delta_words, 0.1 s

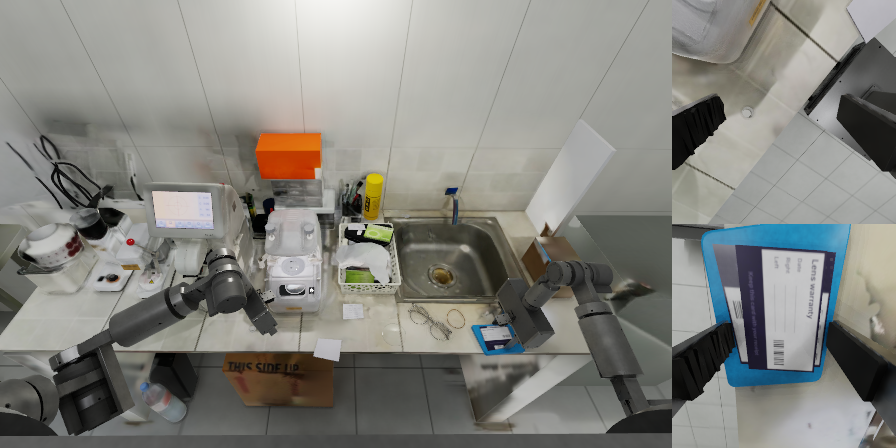R 500 907 434, -7 100 -1, -9 1 100, 68. L -194 816 432, 13 99 9, 59 0 -80, 84. Base. Camera 937, 0 71 70, 100 0 0

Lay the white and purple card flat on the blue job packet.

R up 12 near 2 close 1 L right 0 close 1 B500500500
